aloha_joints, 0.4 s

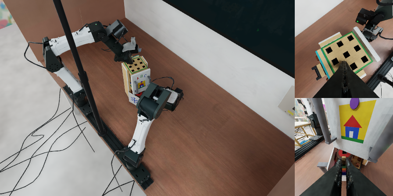R joints 15 118 67 -41 -76 -92, 287 -1 110, -26 94 -24, 96 27 0, 7. L joints -16 77 83 -65 15 23, 294 117 286, 41 -39 -82, -70 -72 0, 0. Camera -168 -549 1070, 38 44 -81, 76 -65 0
[-0.281, 1.342, 1.442, -1.133, 0.267, 0.407, 0.00, 0.262, 2.055, 1.168, -0.717, -1.333, -1.598, 0.07]

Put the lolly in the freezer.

[-0.275, 1.390, 1.414, -1.171, 0.244, 0.414, 0.00, 0.264, 2.123, 1.156, -0.694, -1.344, -1.632, 0.00]
